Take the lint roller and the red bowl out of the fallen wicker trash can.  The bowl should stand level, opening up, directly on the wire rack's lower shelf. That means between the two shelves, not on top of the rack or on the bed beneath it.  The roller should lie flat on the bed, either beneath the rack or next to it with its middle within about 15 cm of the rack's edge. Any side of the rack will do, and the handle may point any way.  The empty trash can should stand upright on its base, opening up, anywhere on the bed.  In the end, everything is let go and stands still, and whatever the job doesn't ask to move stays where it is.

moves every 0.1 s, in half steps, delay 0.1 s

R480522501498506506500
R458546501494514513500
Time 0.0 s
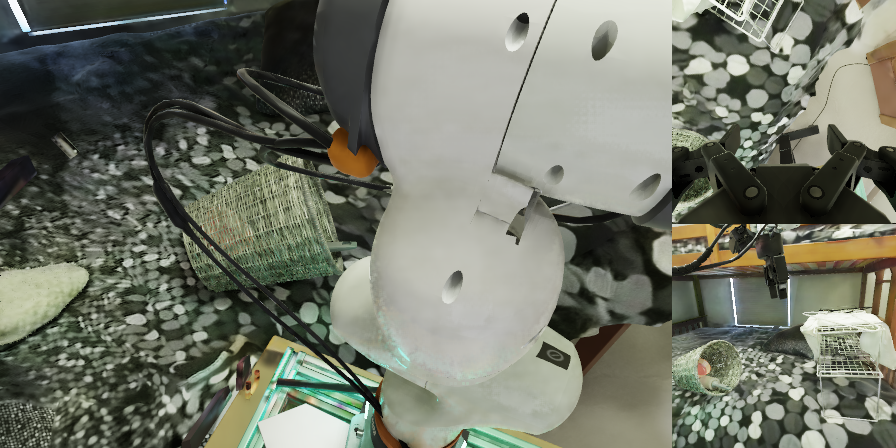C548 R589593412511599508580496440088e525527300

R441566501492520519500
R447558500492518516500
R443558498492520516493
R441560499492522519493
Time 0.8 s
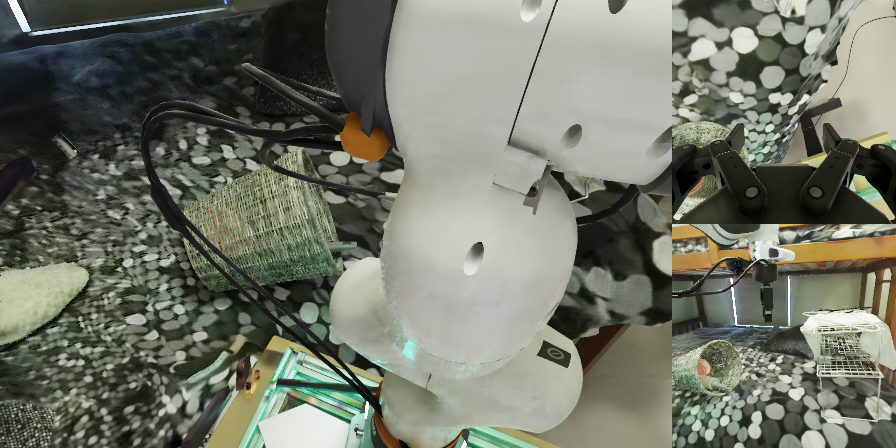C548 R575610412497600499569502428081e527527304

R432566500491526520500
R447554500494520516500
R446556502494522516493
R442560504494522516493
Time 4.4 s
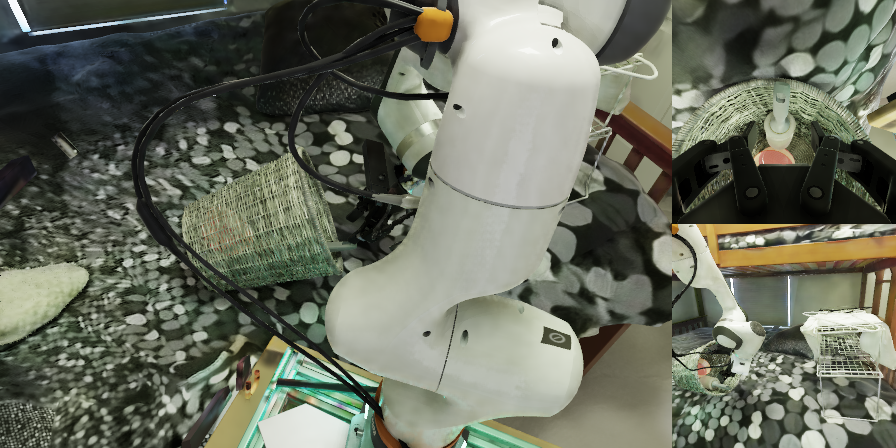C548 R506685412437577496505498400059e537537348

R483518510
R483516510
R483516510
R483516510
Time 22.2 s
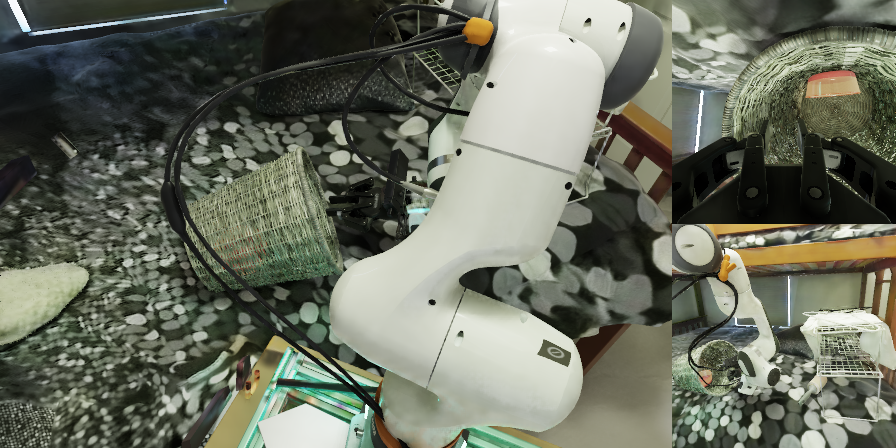C548 R495684430405527517485510402032e554557368

R503496499
R503496499
R501496498
R498496499
R498496499
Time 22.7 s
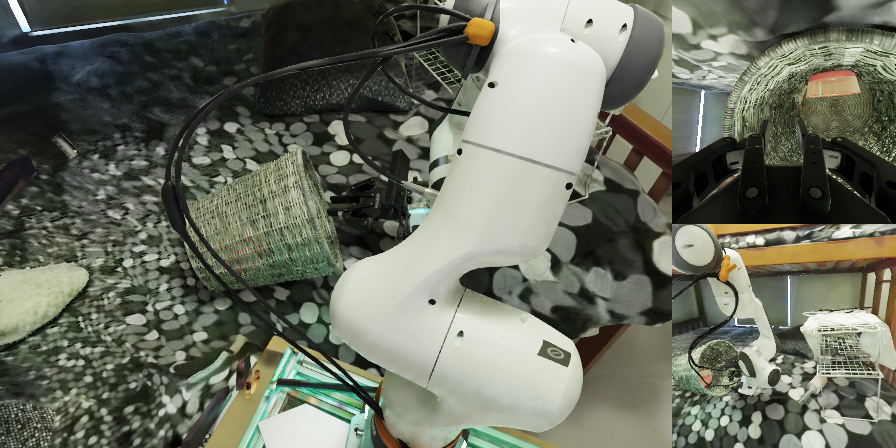C548 R496684430405527518484510402032e555558368

R498496499
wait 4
R472504495
R442510490499500497500
R421518488
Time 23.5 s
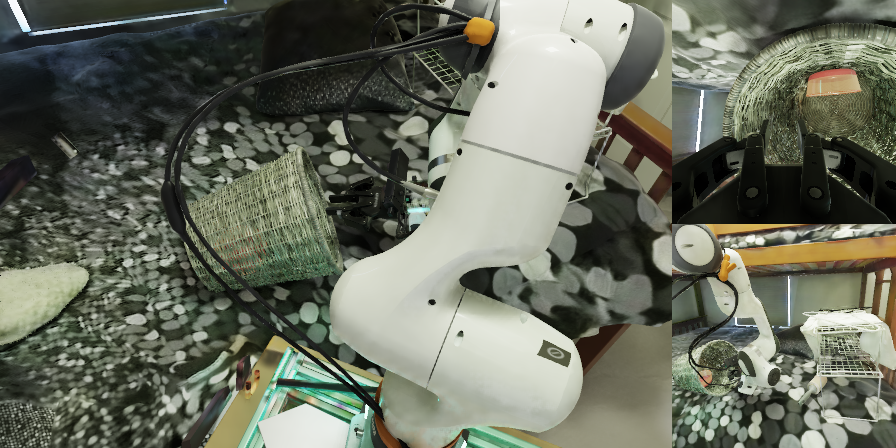C548 R494684430405527517485510402032e554557368

R408526486498502492500
R404532486499502490500
R406534485501504491500
R408536486504504491500
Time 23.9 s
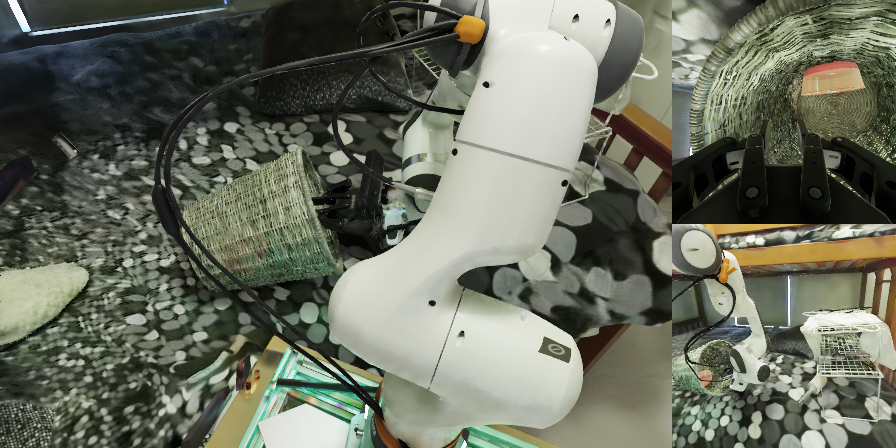C548 R481685428405528516486507401032e550557369

R411538486504504491500
R417540487504504491500
R414544488504502491500
R414548488502502489500
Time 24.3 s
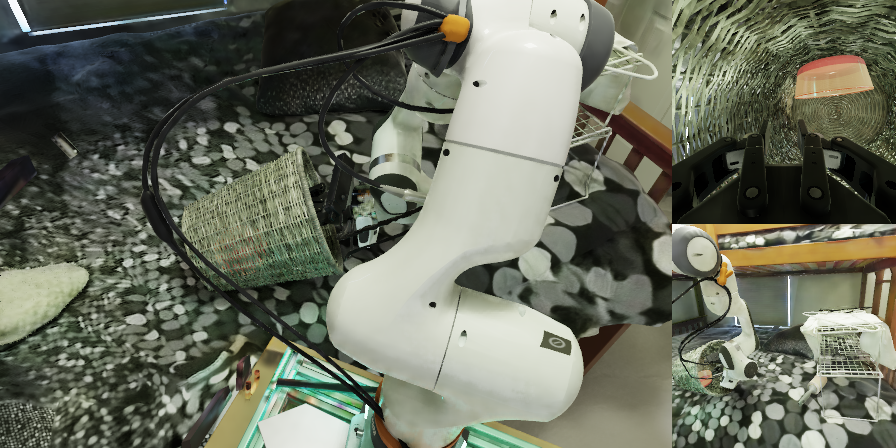C548 R467687426406531516486507401032e544557371

R435544493503502492500
R441546499504504491500
R448546506504504491500
R459544507503504492500
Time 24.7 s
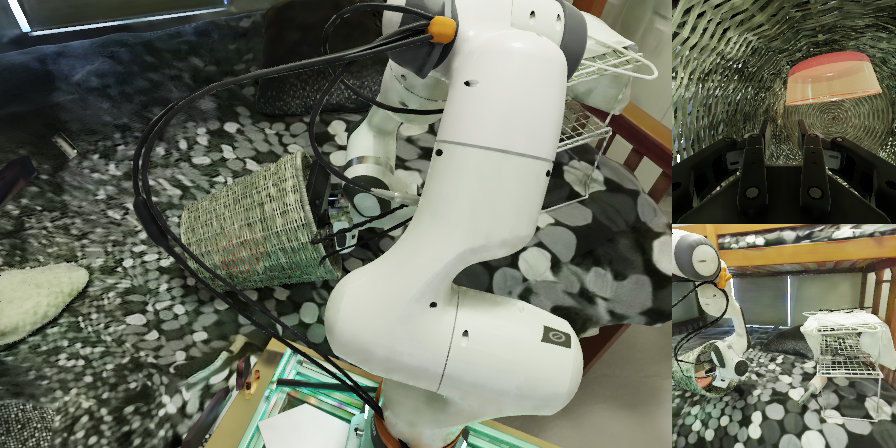C548 R457690424407534515486507401032e539559373

R462544506503502492500
R464544507503502492500
R467544507504504491500
R474540507504504493500
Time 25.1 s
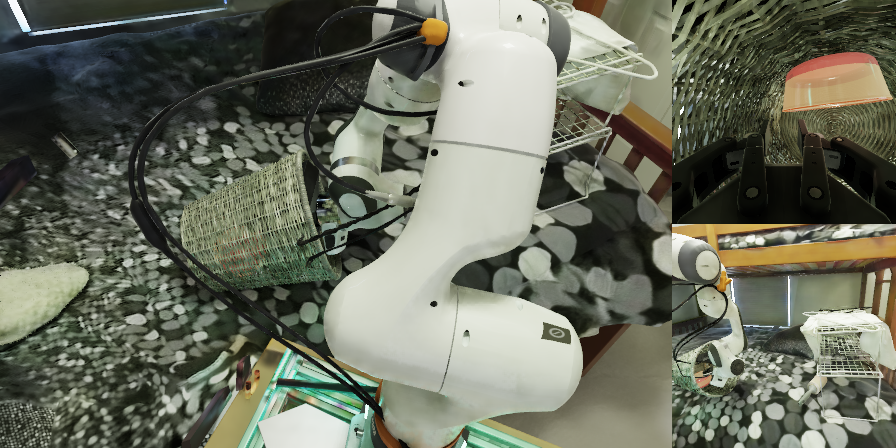C548 R452692424408536515487507401032e537560375

R475538505504502493500
R479538505504502493500
R479538505504504493500
R478538504503504492500
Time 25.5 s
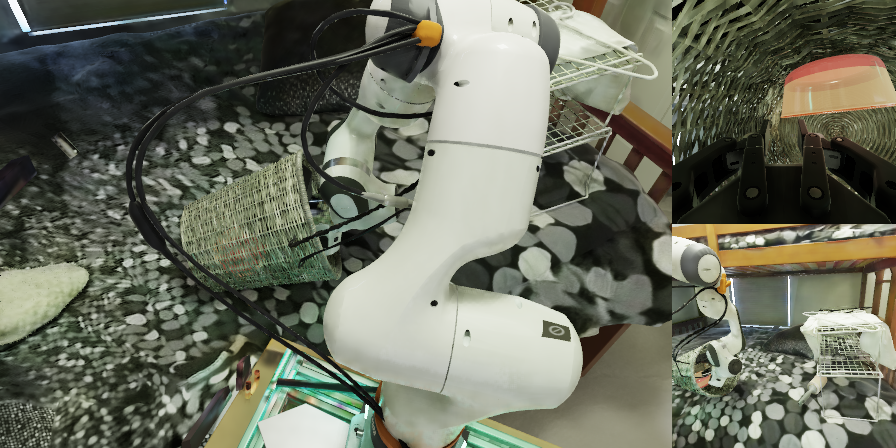C548 R449694424408537515487507401032e535562376

R476538503503502492500
R478536504503502492500
R482534505503502495500
R488532504503502495500
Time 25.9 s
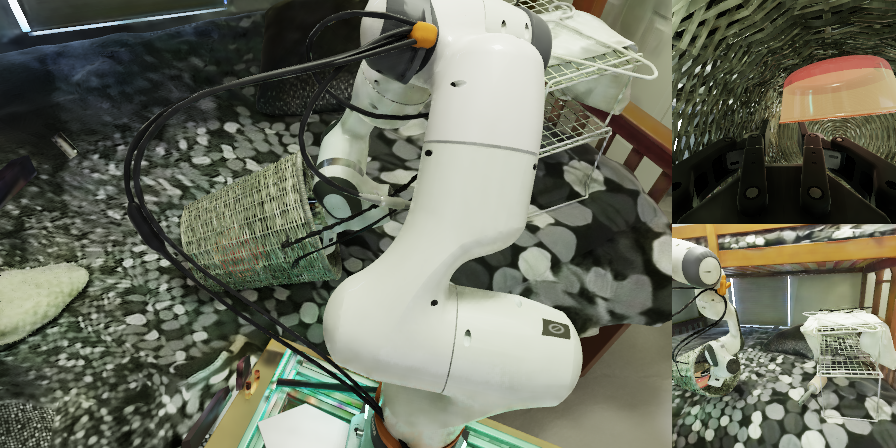C548 R446695424409539515487507401032e534563377

R493530503503502495500
R495530504503502495500
R496528502503502495500
R496528502503502495500
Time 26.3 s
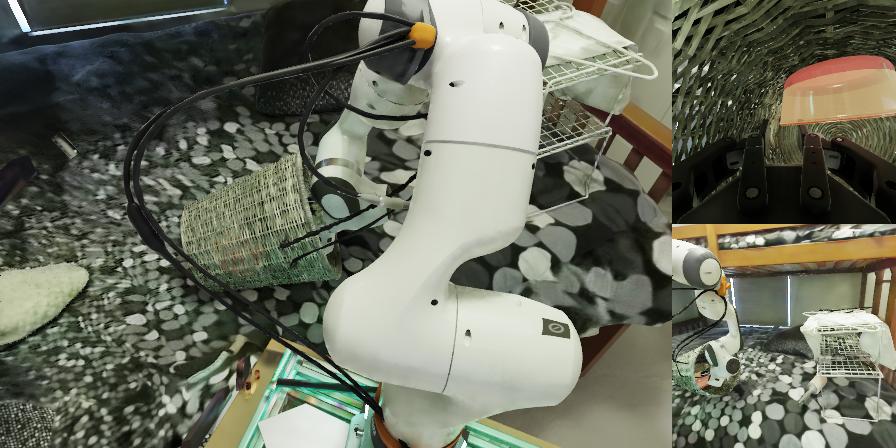C548 R446696425409539515487507401032e533563377

R494524501502502497468
R494518501501502498468
R497510501501502498471
R501504503501500498482
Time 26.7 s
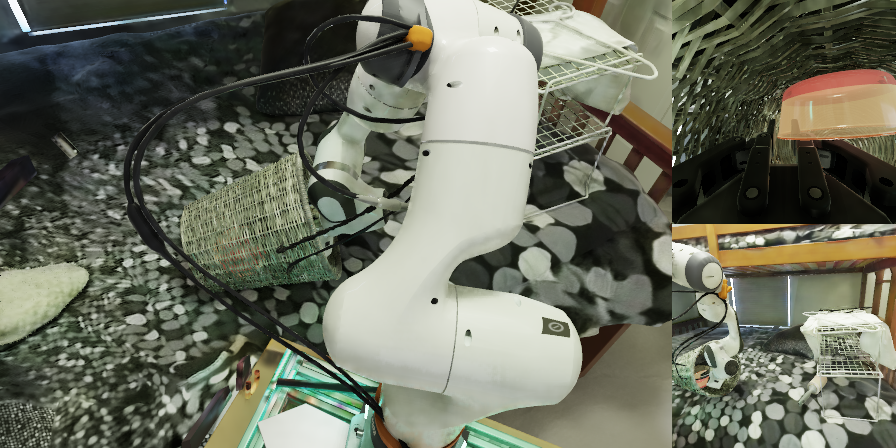C548 R445699425410540516486508401014e533565378

R503498502501500498491
R503498499501500498492
R503498499501500498493
hold
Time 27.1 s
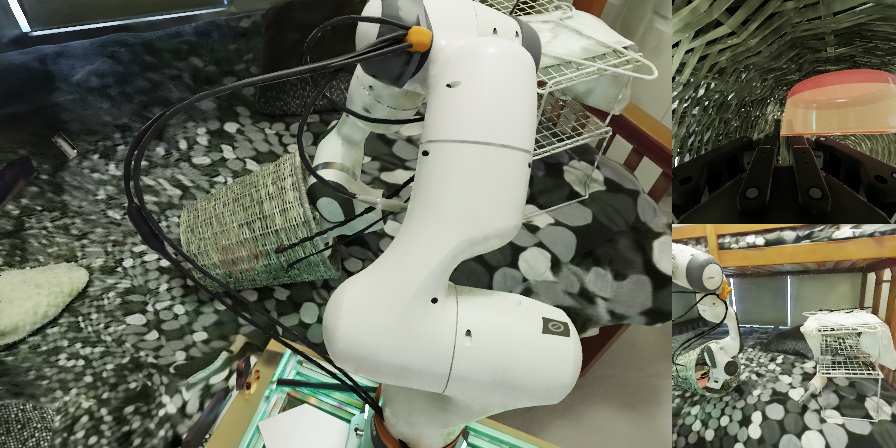C548 R445699425410540517485509401008e533565378

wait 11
R517486500497502505493
R531474501493504510493
R548462504488504514493
R564452502486506517493
R582444497486504517493
R588438494488502518493
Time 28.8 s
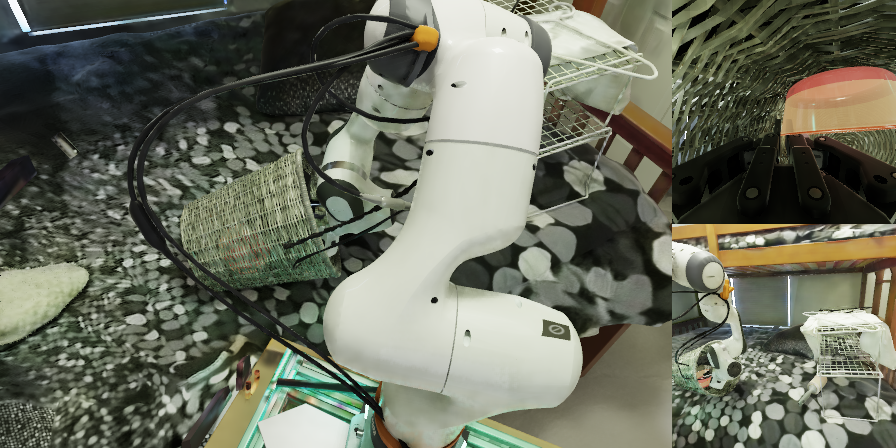C548 R450697427409537519482506402007e536565378

R593436490489500517493
R595436487490498515493
R579442483491498513493
R577444482492496512493
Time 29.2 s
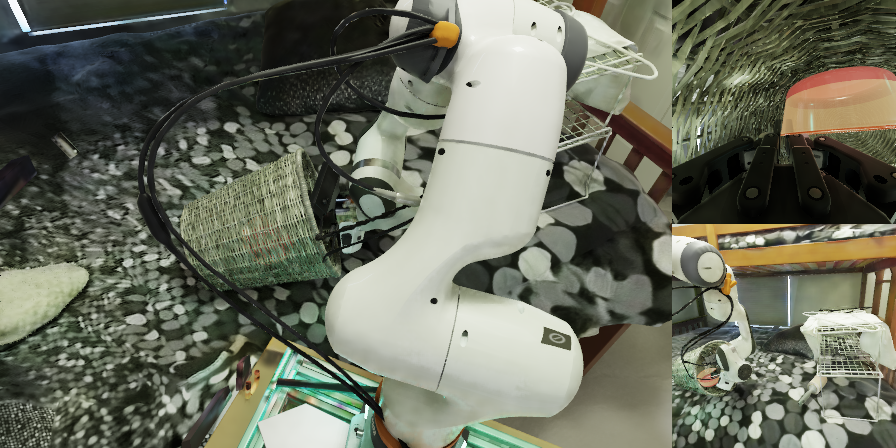C548 R463693430408533520480504402007e543562375

R580446481492496512493
R573448481491496511493
R578446485491500511493
R582444485490502508493
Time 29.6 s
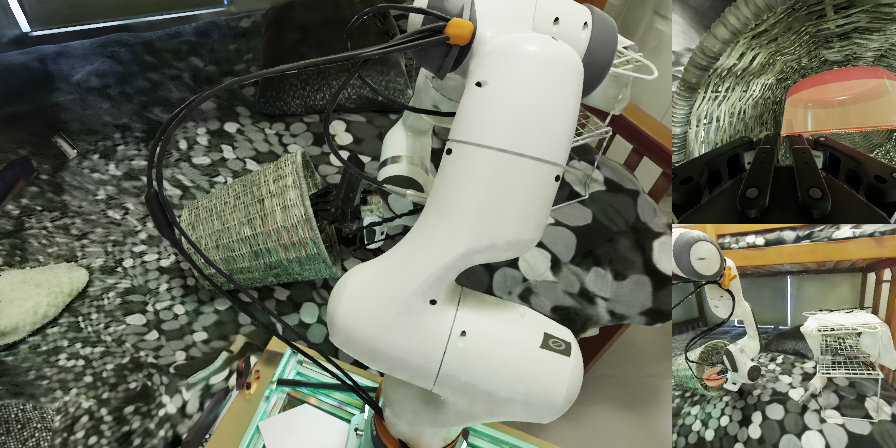C548 R475689431407531521479504402007e547559372

R579446483490502508493
R582444485490504508493
R585442485488508507493
R582442485488508507493
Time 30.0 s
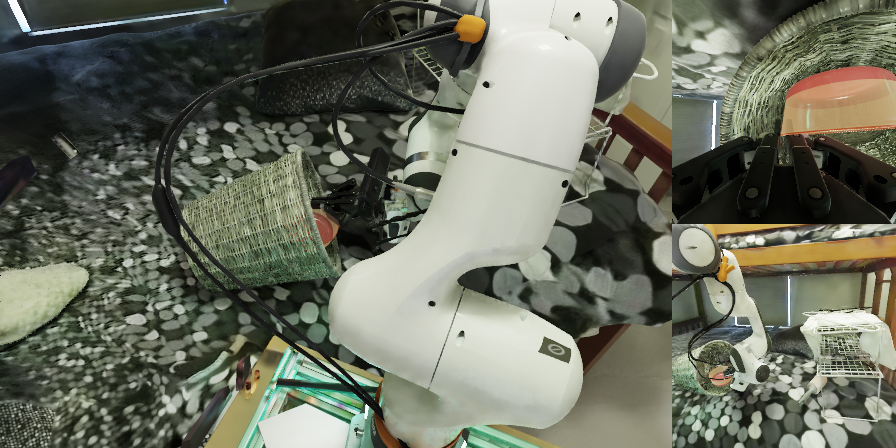C548 R488685434408530524476504403007e551556368

R583440484488510504493
R585440485488512504493
R585440485486514503493
R585438485486516503493
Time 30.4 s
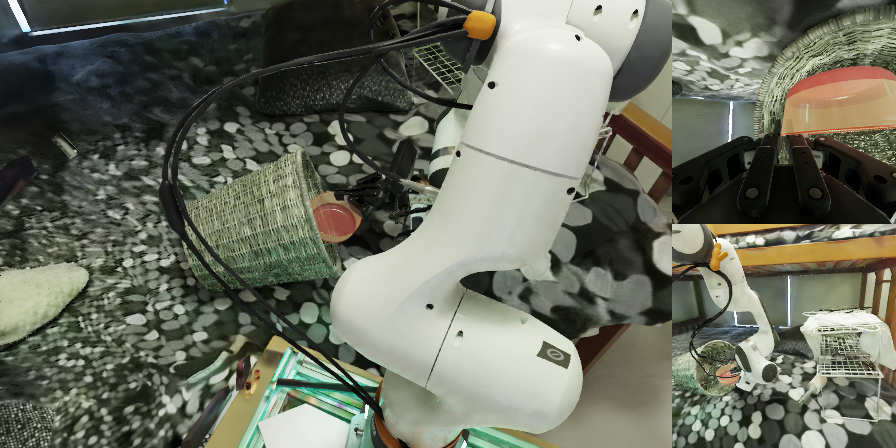C548 R501680436410532531468502405007e553552363

R585438485486518503493
R579440486486518503493
R558448481488514504493
R547454481488512504493
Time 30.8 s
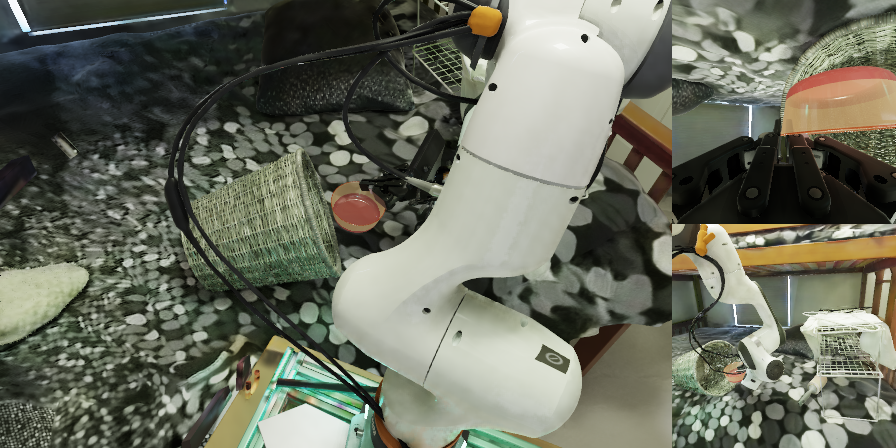C548 R515675439415535540458501409007e554547357

R538460480489512505493
R534464482489510505493
R531466482489510505493
R528470483489510505493
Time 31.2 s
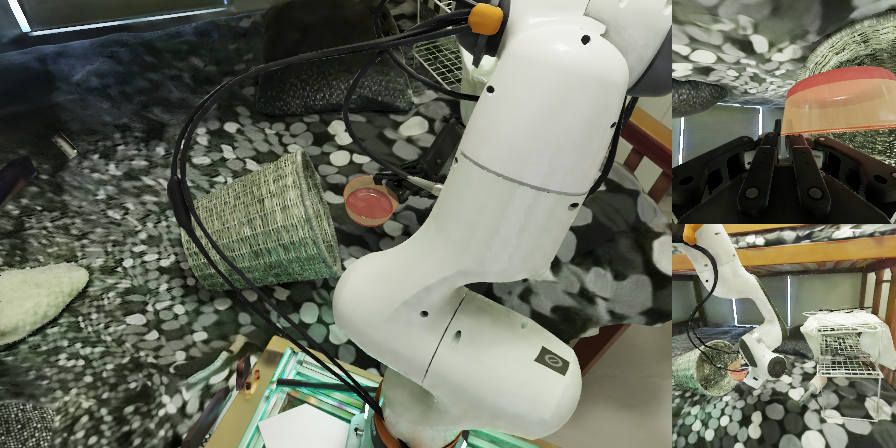C548 R521671439418536544453500412007e554544354

R523472484489508505493
R518474483489508505493
R517476482489506505493
R517478482491506503493
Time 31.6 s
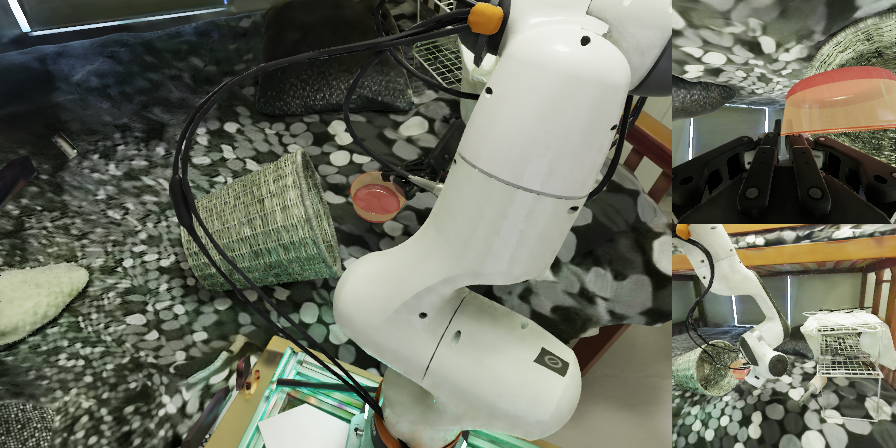C548 R525669440419537546450499413007e553543352

R518478483491508503493
R512482482492506504493
R506482480491504506493
R502484479491504506493
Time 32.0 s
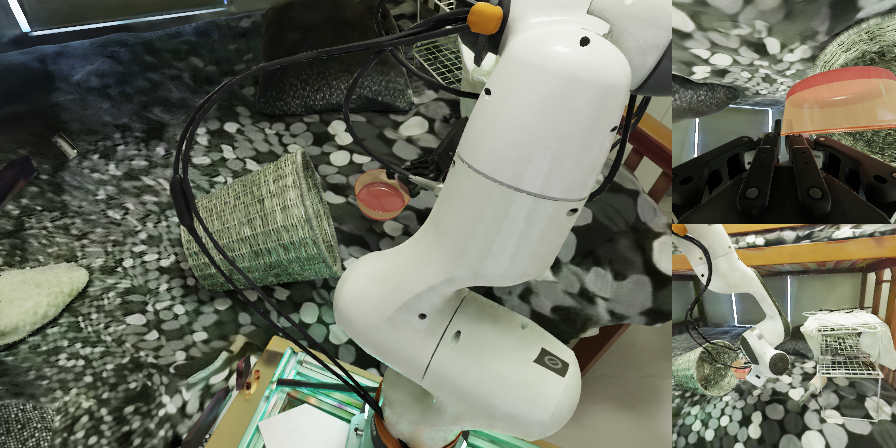C548 R528668440421538547449499414007e553542351

R501486481491502506493
R499486480494502506493
R501486481494502506493
R500486483494502506493
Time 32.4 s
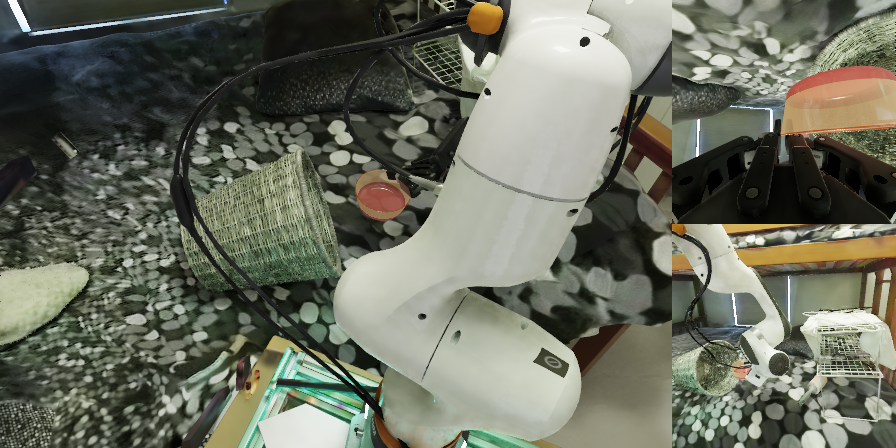C548 R528668440421538548448498415007e553542350

R497486486495500504493
R497488491
R494494494
R495498497
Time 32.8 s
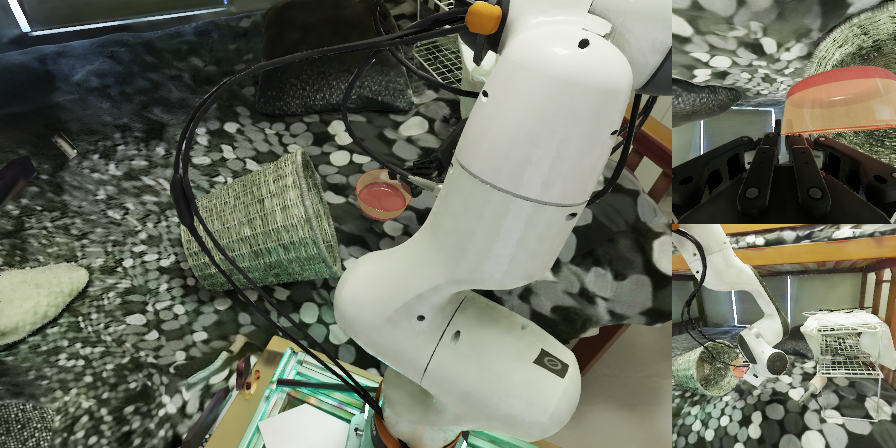C548 R528666438421538548446495416007e552541348

R496502499
hold
hold
R501504503
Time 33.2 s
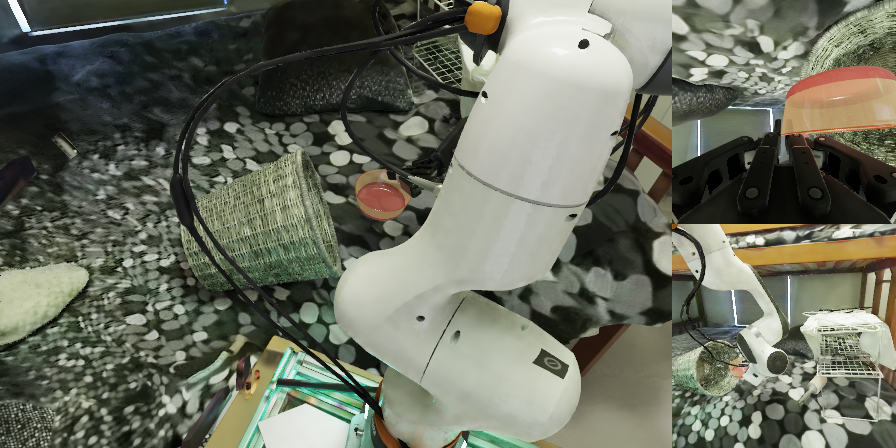C548 R528666437420538547447495415007e552540348

R502504504
R502504504
R502504504
R501504503
R501504503
R501504503
R501504503
R501502503
R502502504
R501500503
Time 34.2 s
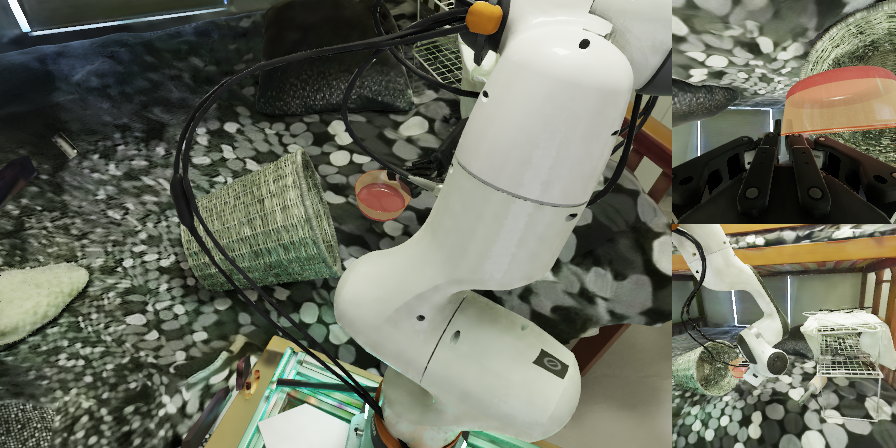C548 R528667437420538547448494415007e552540348

hold
hold
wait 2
R529494500502508501493
R560488500502516501493
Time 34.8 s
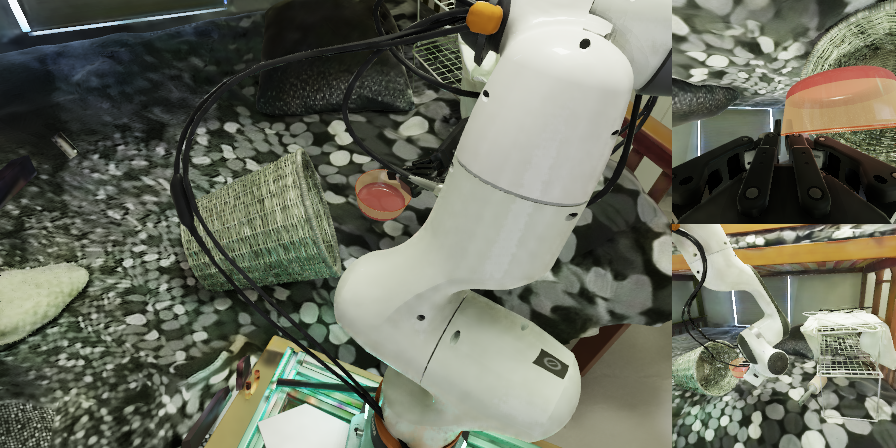C548 R528667438420538547447494415007e553541348

R587484500503522502493
R578482499503520502493
R579478500504522501493
R581476501504522501493
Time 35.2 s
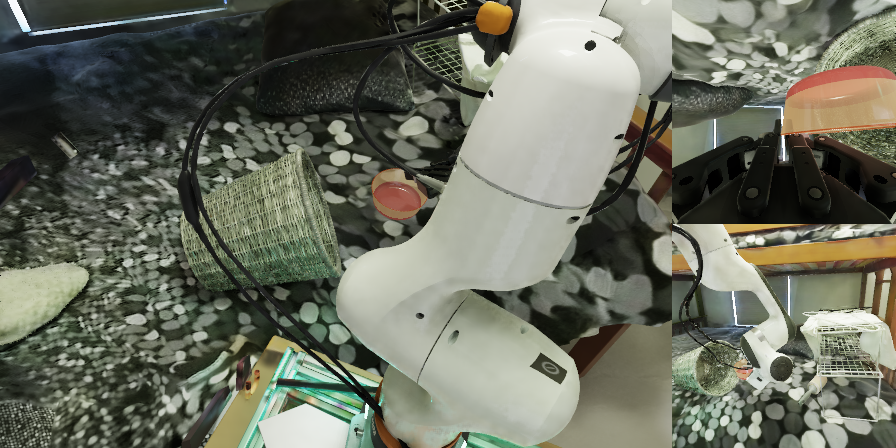C548 R538666437424537553441494419007e555541347

R588472501504526501493
R573472503504522501493
R575470502504524501493
R580468503504526501493
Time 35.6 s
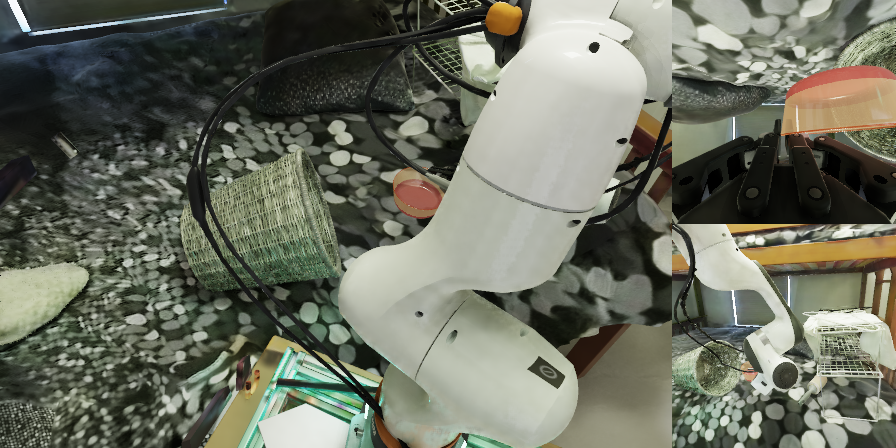C548 R550665437429536560434495425007e558540345

R590466503503528502493
R574468501503524502493
R578468502503524502493
R583468503503526502493
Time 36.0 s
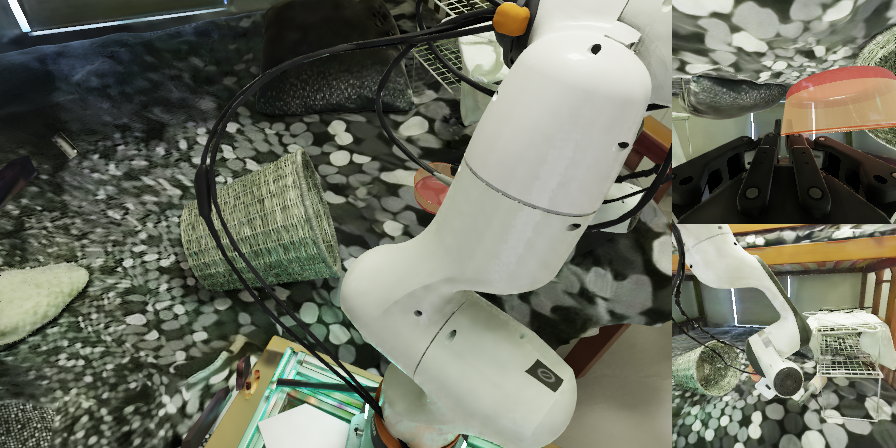C548 R562662437435535568427496432007e559540343

R592468504503528502493
R574470501502524504493
R577470501502524504493
R580468503502526504493
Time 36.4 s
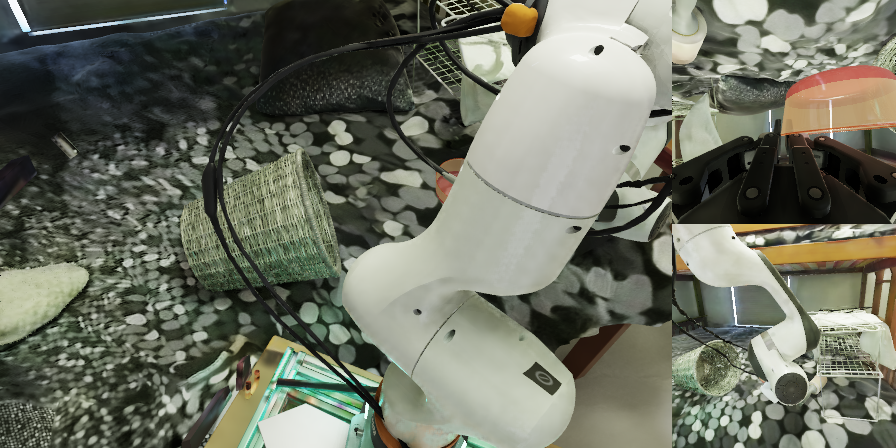C548 R574660437443534575420497440007e561540341

R592466504505528503493
R575470502503524502493
R578472502503524502493
R583472503502526504493
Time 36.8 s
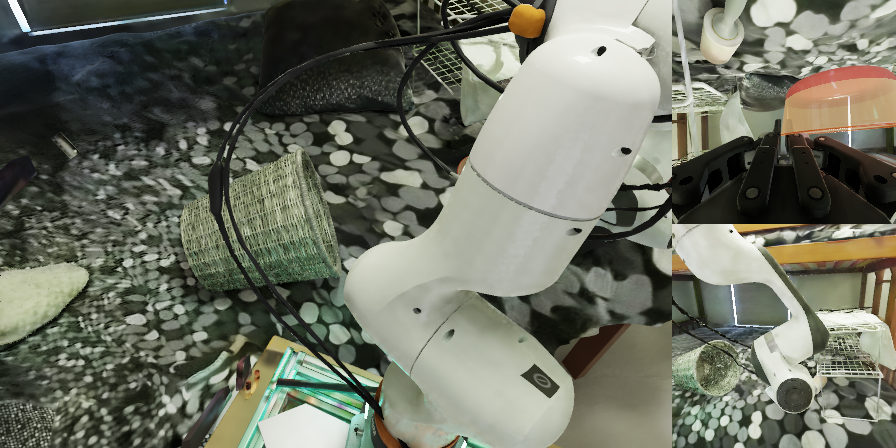C548 R586658437450532581414497448007e562540339

R594470503504528505493
R578476502502524504493
R581478501502524504493
R584480504502524504493
